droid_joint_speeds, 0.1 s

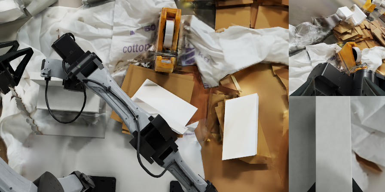R joints 46 142 135 -62 -20 -39, 345 257 109, -1 48 -88, 100 0 -1, 23. L joints 41 94 120 -86 65 33, 331 277 430, 76 -54 -37, -41 -83 37, 48. Camera 148 2 983, 17 1 -98, 5 -100 0

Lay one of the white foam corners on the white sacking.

[0.00, -0.02, -0.13, 0.13, 0.00, 0.00, 0.83, 0.00, 0.00, 0.00, 0.00, 0.00, 0.00, 0.51]
